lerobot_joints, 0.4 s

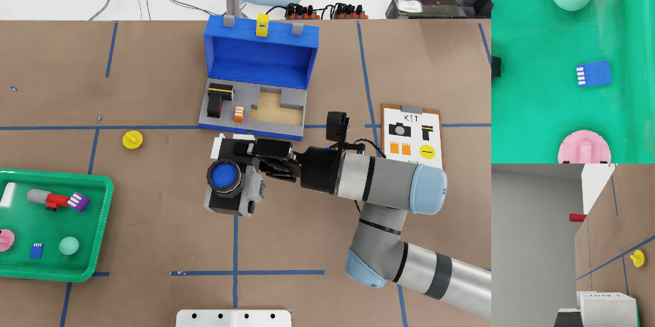R joints 28 -66 95 1 96 104, 403 -19 281, 28 93 -22, -1 -23 -97, 61. L joints -36 -67 -110 -133 -113 35, 283 580 51, 0 0 -100, -98 18 0, 30. Camera 186 -24 821, 35 0 -94, 0 -100 0
{"right_j1.pos": 27.8, "right_j2.pos": -66.4, "right_j3.pos": 94.8, "right_j4.pos": 1.4, "right_j5.pos": 96.3, "right_j6.pos": 104.4, "right_grip.pos": 70, "left_j1.pos": -35.9, "left_j2.pos": -67.0, "left_j3.pos": -110.2, "left_j4.pos": -133.3, "left_j5.pos": -113.5, "left_j6.pos": 35.5, "left_grip.pos": 35}

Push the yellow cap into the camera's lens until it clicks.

{"right_j1.pos": 27.8, "right_j2.pos": -66.4, "right_j3.pos": 94.8, "right_j4.pos": 1.4, "right_j5.pos": 96.3, "right_j6.pos": 104.4, "right_grip.pos": 24, "left_j1.pos": -42.9, "left_j2.pos": -82.6, "left_j3.pos": -112.7, "left_j4.pos": -112.4, "left_j5.pos": -117.8, "left_j6.pos": 50.9, "left_grip.pos": 34}
